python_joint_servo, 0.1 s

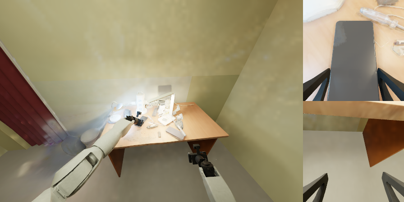R joints 13 -8 -1 104 1 -40 -1, 544 -296 -62, 78 -11 -62, 0 -99 17, 89. L joints 46 29 -50 -58 42 35 12, 835 195 17, 63 -33 -70, -46 -89 1, 78. Torso joints -367. Base. Camera 150 62 686, 86 1 -51, 1 -100 0
right.servo_j([0.225, -0.148, -0.021, 1.810, 0.016, -0.699, -0.015])
right.gripper.move(0.089)
left.servo_j([0.803, 0.511, -0.867, -1.004, 0.738, 0.616, 0.215])
left.gripper.move(0.078)
torso.move(-0.367)
base.move(0.000, 0.000, 0.000)

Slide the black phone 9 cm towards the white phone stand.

left.servo_j([0.803, 0.511, -0.868, -1.004, 0.738, 0.616, 0.214])
left.gripper.move(0.042)
